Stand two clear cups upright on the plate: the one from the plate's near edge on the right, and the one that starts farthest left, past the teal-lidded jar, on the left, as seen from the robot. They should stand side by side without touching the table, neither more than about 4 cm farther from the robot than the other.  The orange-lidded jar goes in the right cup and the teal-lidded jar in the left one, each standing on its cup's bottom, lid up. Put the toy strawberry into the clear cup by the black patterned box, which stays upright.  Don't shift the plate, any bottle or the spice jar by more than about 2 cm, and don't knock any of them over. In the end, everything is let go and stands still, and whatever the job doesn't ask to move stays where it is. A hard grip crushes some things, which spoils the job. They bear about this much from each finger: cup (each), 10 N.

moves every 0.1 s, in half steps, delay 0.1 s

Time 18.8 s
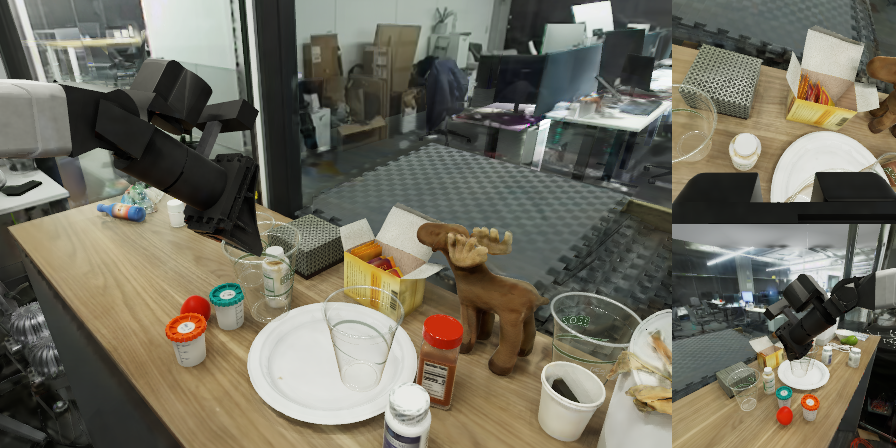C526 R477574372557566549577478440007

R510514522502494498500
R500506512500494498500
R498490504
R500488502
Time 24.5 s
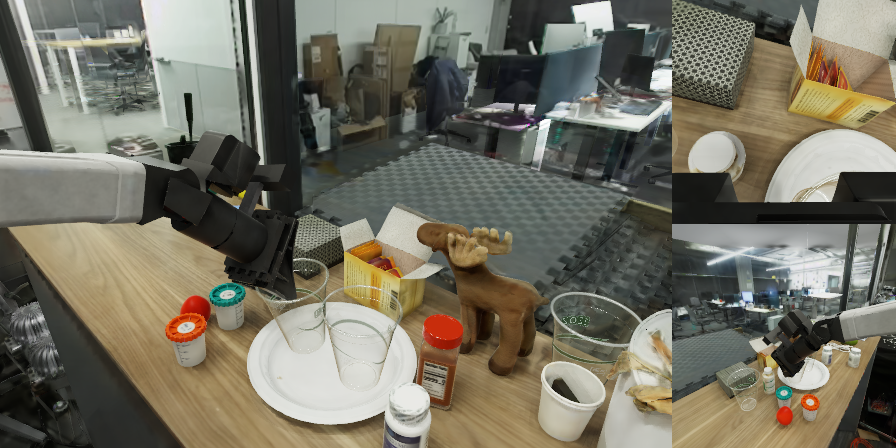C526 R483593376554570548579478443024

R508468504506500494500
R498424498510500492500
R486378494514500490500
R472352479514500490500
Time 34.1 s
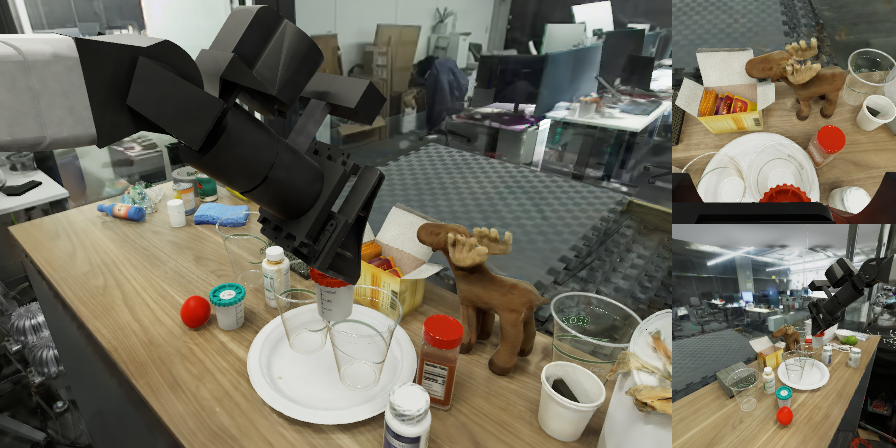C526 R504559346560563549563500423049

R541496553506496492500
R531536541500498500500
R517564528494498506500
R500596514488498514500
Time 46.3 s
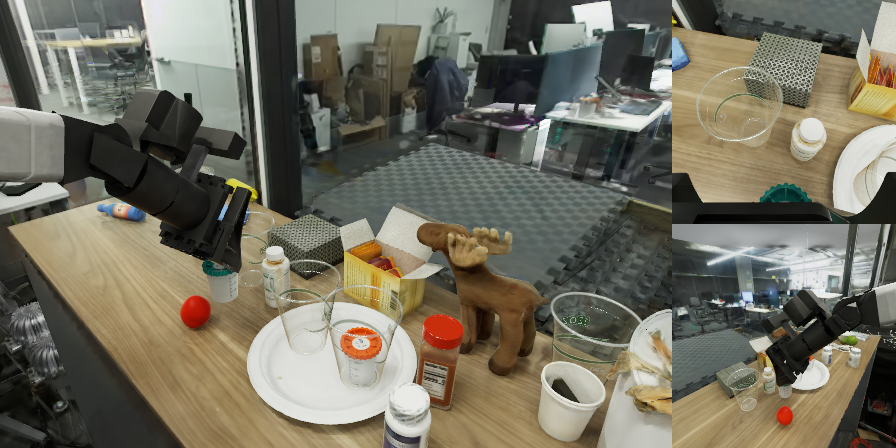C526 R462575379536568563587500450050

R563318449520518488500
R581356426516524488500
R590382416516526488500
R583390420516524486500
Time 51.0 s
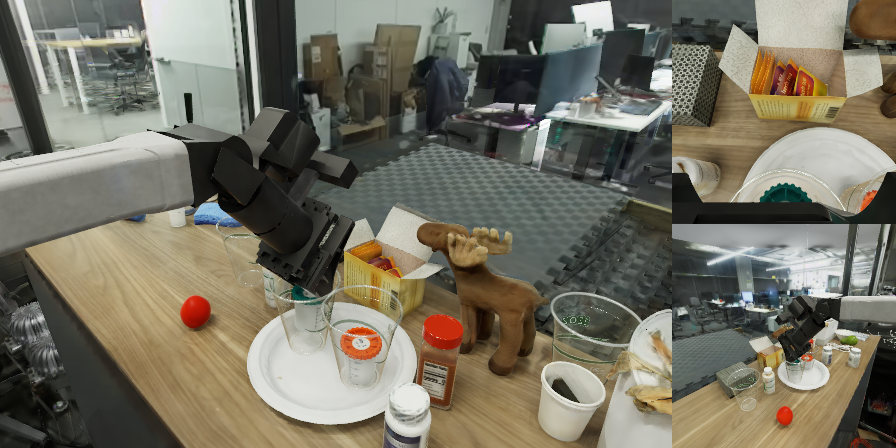C526 R493587370544575550575500434050

R502494502
hold
hold
R502500500500500498514
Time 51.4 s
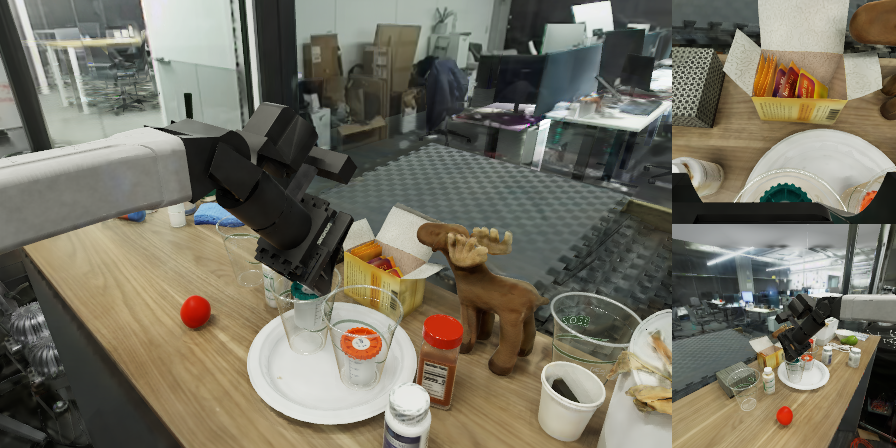C526 R493586370544575550575500434050

R502502500500500498507
hold
R496506494
R496504494
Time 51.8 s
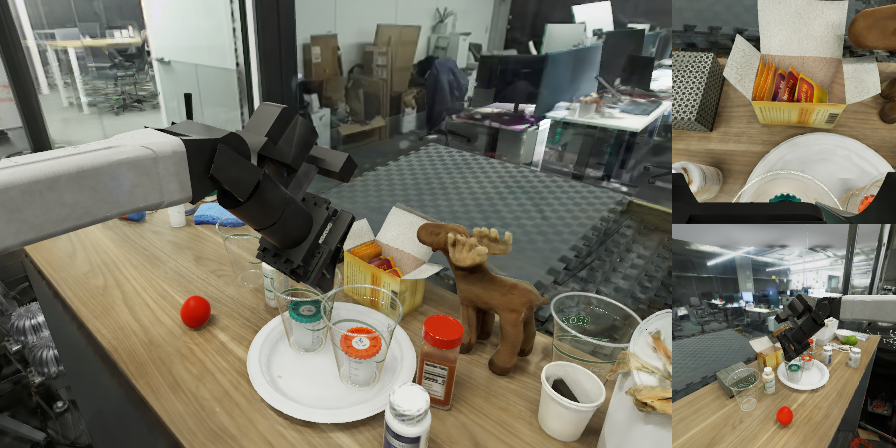C526 R493586371545574550575500434055

R496498496
R498496498
R498496498
R490448490504500498500
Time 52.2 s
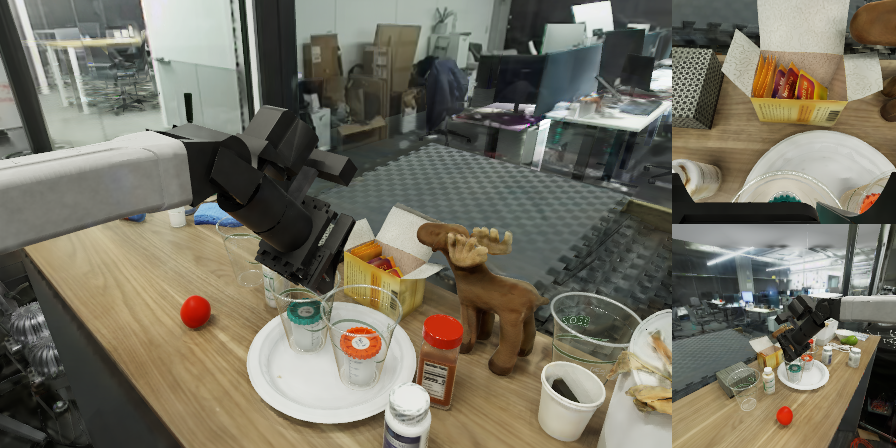C526 R493587371545574550575500434055

R484398482508500494500
R461372473510500494500
R445354471512500490500
R438384479516496488500
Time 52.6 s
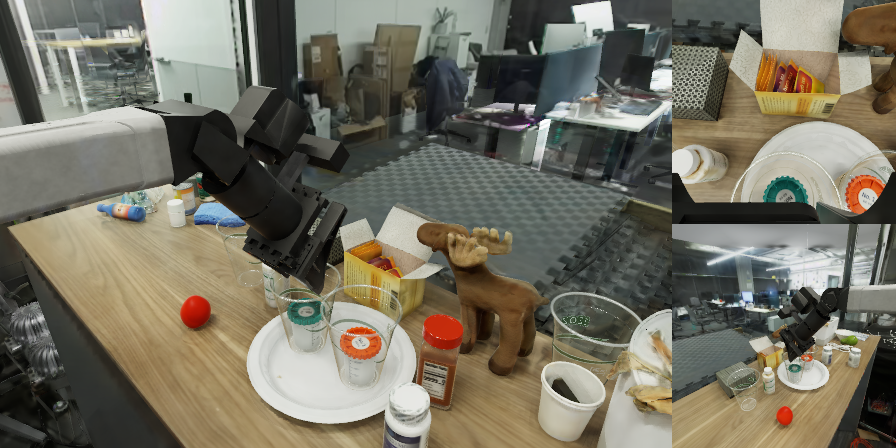C526 R488575366544574550575500434055

R440426493520492488500
R434478495518488490500
R424512495514486494500
R406522498514482494500
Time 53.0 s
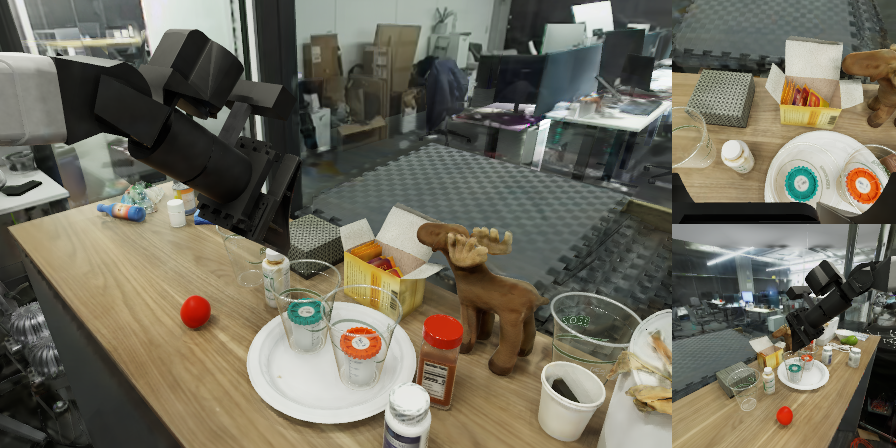C526 R478568365548564560579500438055

R390514504520478490500
R374504506524476488506
R364504505526474486506
R376502506526474486505
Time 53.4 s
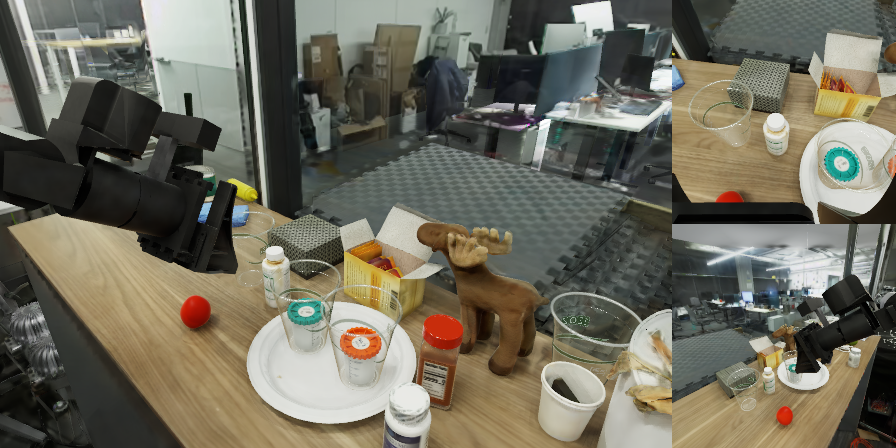C526 R458572366544552573586500449061

R390504504524476488500
R434544509510486496500
R468582515494494504500
R492570514490498504500
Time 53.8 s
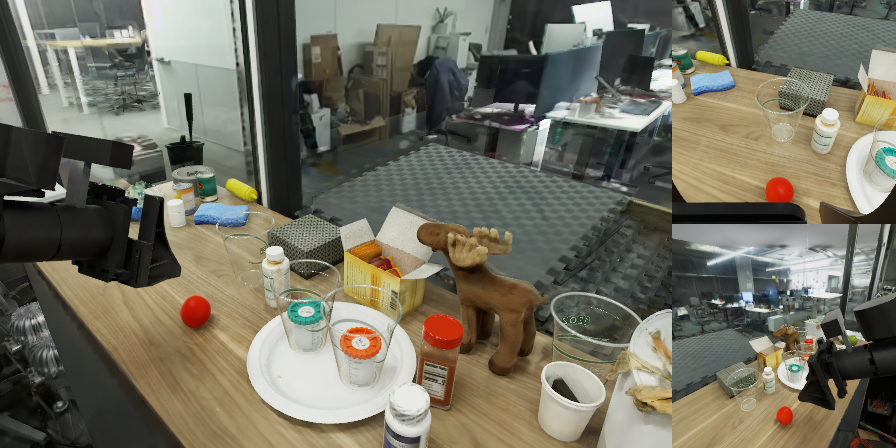C526 R443576368538543582591500458061

R502556508492502504500
R502530504
R502514506
R502516506
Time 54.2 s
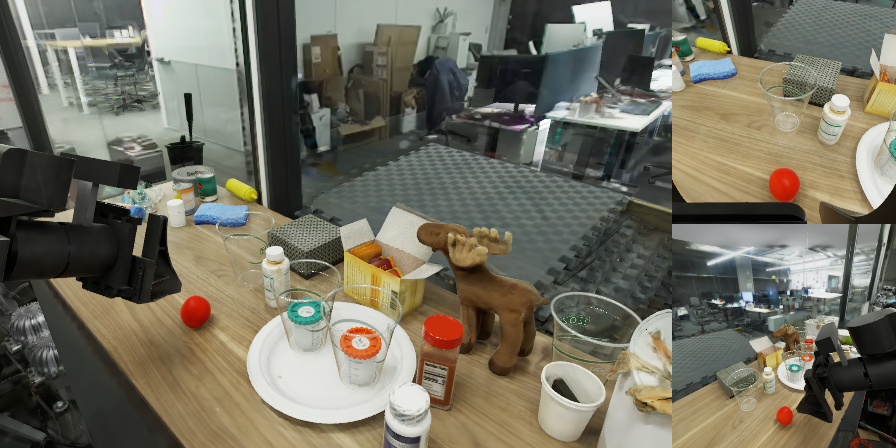C526 R443581368537545581591500458061

R502516504
R502516504
R502512504
R502504504
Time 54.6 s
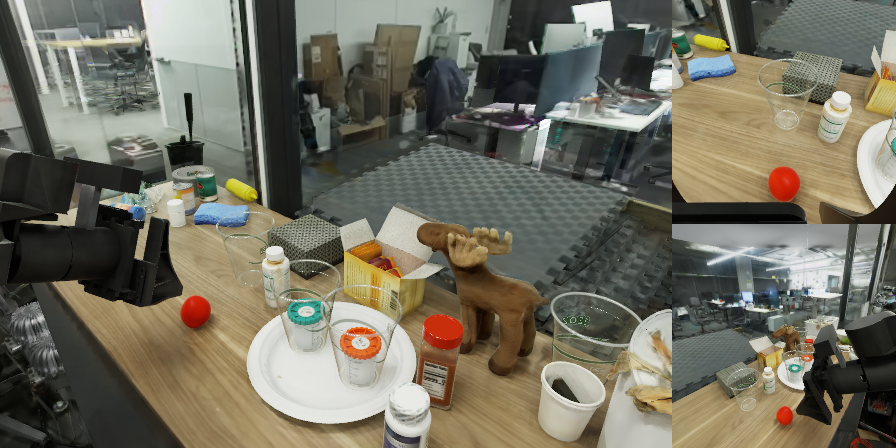C526 R443584368537547580591499458061

R502498504
R500494504
R500494504
R500494502
R502494502
R500494502
R502494502
R502494502
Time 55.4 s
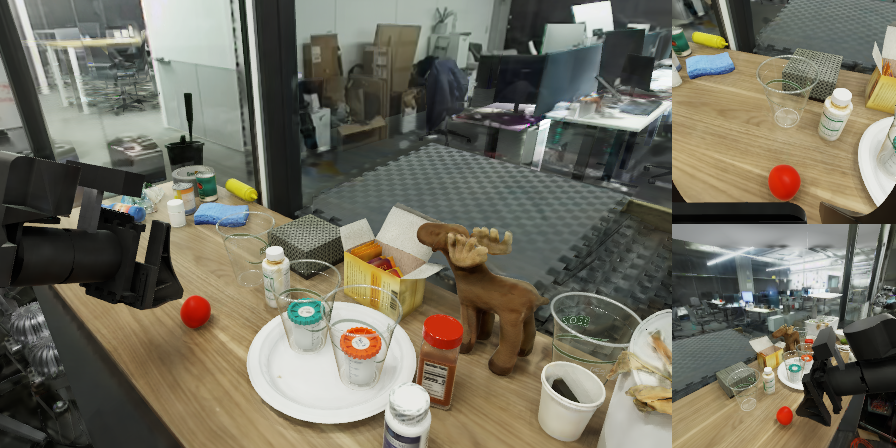C526 R443584368537547580591500458061

R502494502
R513488528
R525480552
R533500569498500502500
R533526571494500504500
R525548554494498504500
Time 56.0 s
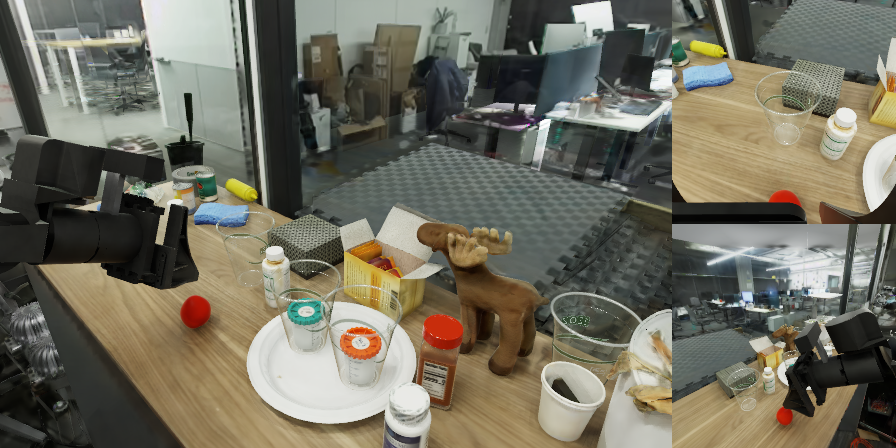C526 R448583379538547580591500458061

R517556534
R504566506494500502500
R496572490492500504500
R496554484492500504500
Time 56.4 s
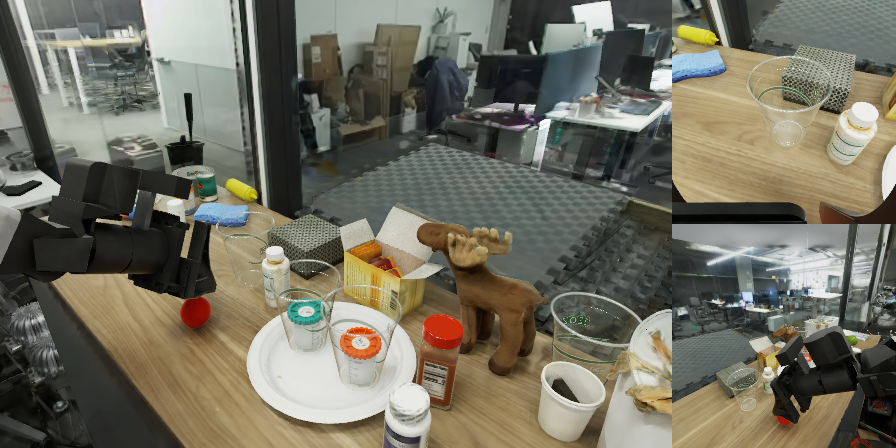C526 R450592383537548579591500458061

R494548480490500504500
R494538482490500504500
R494530484492500502500
R496530484492500504500
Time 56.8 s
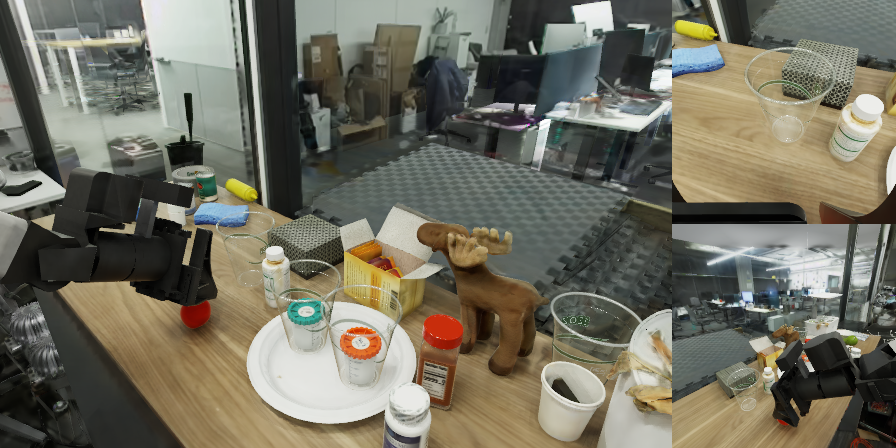C526 R449594382537550579591500458061

R494530484492500504500
R494526486494498504500
R496520490
R498512494
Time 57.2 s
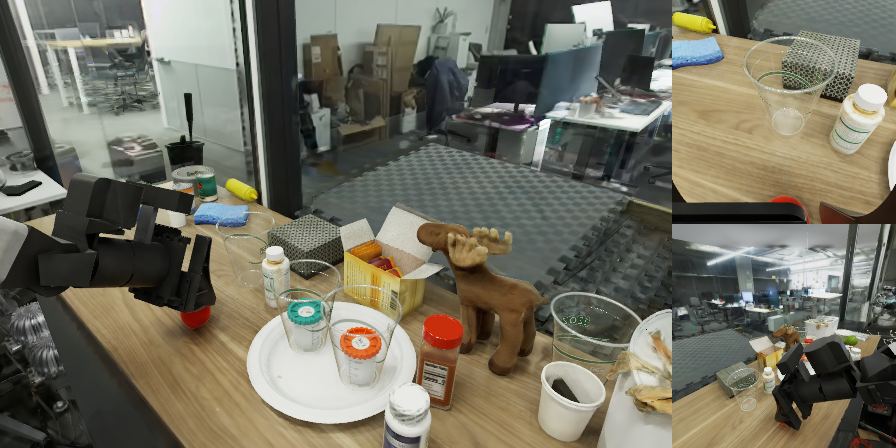C526 R449597381536552577591500458061

hold
hold
hold
R498500500500500500495
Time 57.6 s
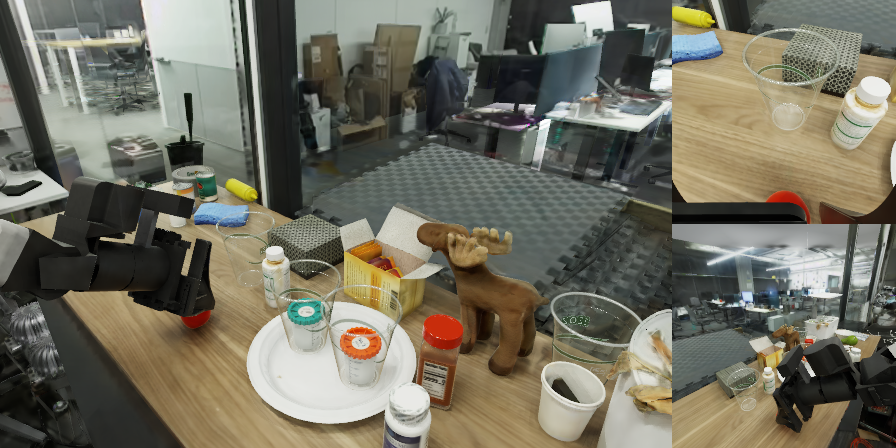C526 R448598380536553577591500458061

R500498500500500500495
R500498500500500500495
R500498500500500500495
R500498502500500498495
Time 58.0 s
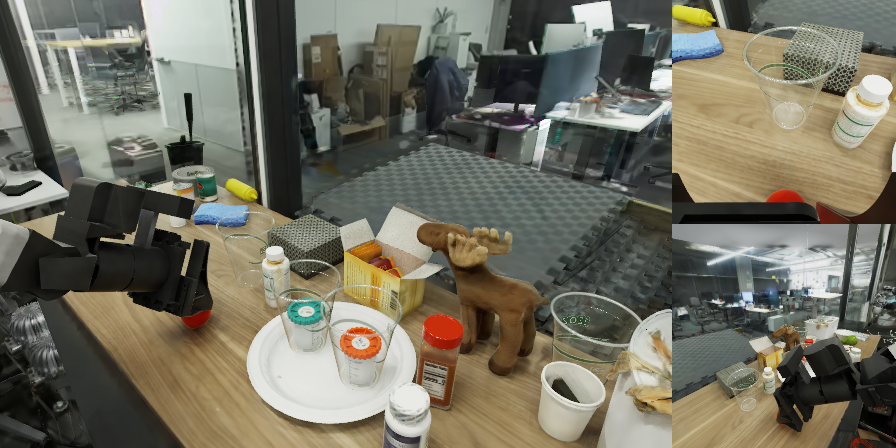C526 R448598380535553577591500458048

R500498502500500498495
R502498500500500498495
R502498500500500498495
R502498500500500498495
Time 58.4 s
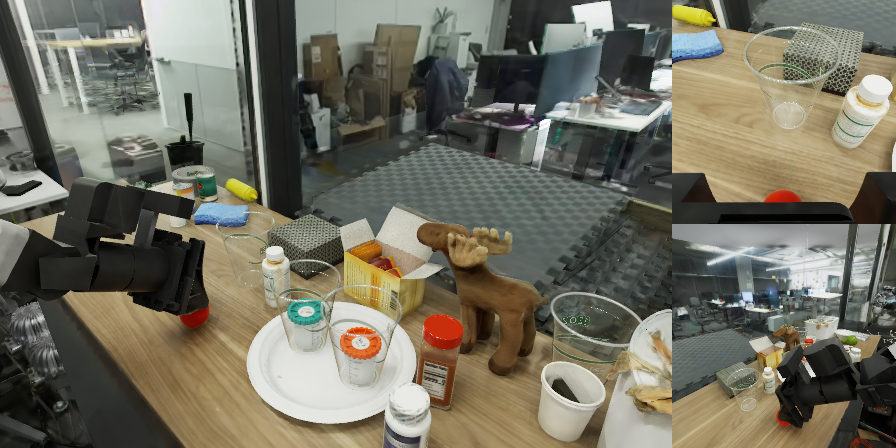C526 R448598380535553577591500458042

R502498500500500500495
R502498500500500500495
R502498500500500498495
R500498502500500498495
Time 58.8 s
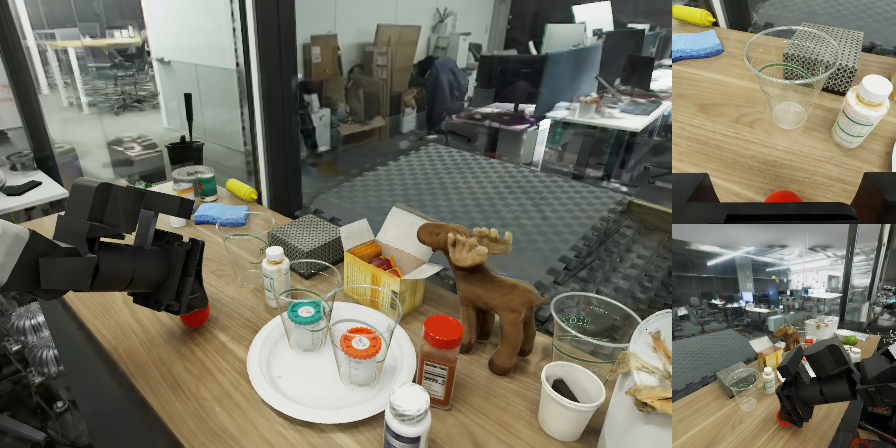C526 R448598380535553577591500458037

R506434512510500496508
R512370520518500492500
R514328524520500492500
R519290534524500488500
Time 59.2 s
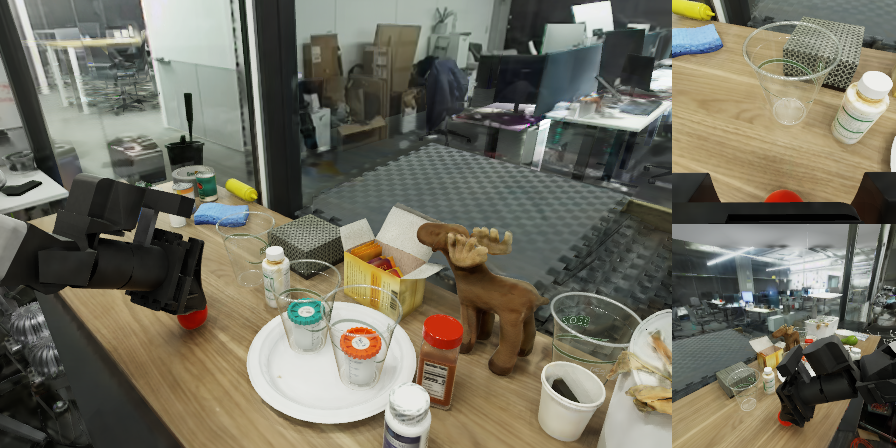C526 R448592380535556575591500458037

R531296553524502490500
R541328565518502492500
R547356571514502494500
R551388575512504494500
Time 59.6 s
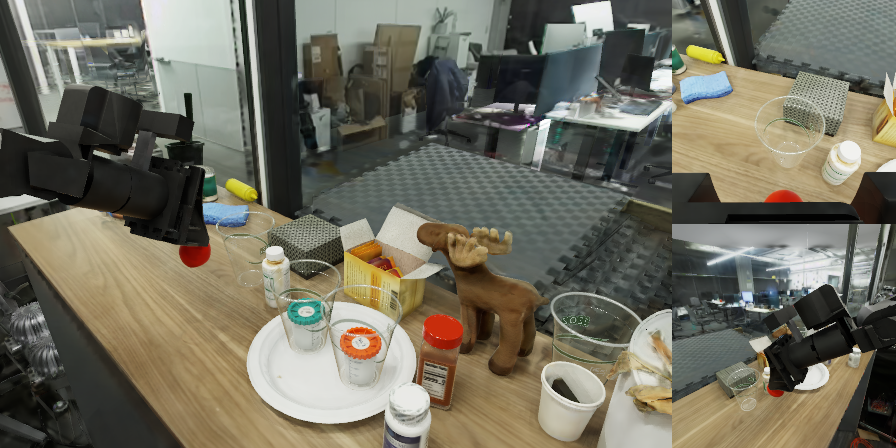C526 R452568388536551578591500458037

R547424565508504496500
R545436555508504496500
R539458543510504496500
R535476537510502496500
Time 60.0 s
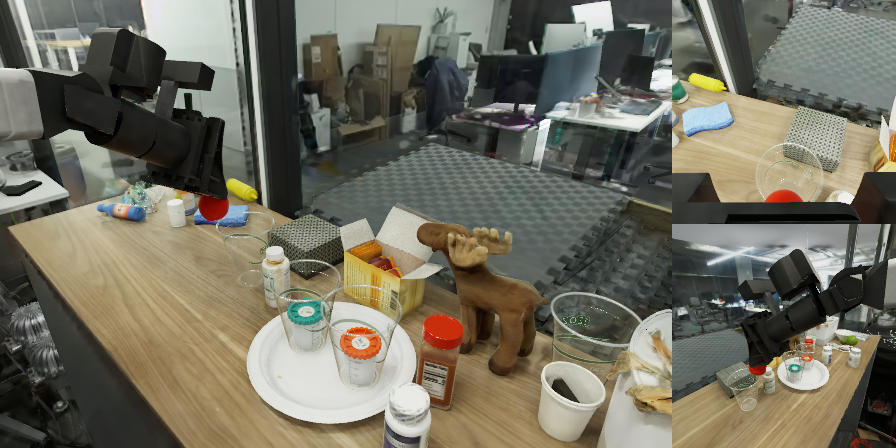C526 R457560399537549579591500458037

R524510516502502498500
R514538500494502502500
R512530494494502502500
R512520494
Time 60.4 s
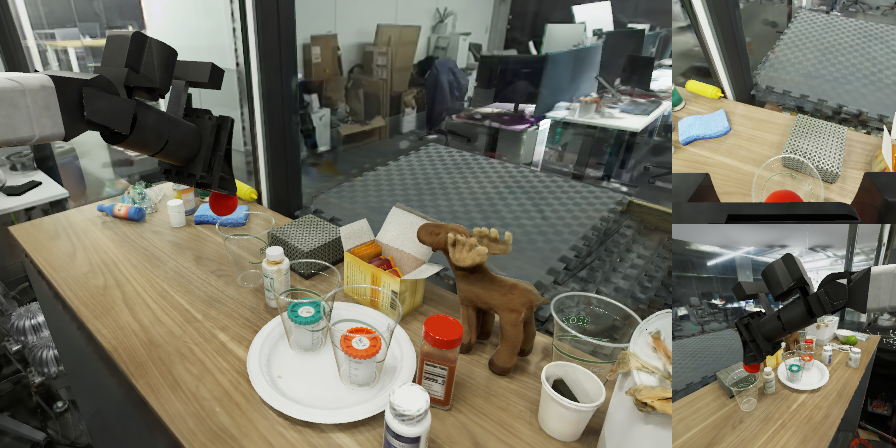C526 R458563400537550579591500458037

R512512496
R512512496
R512512496
R510510496
R508508498
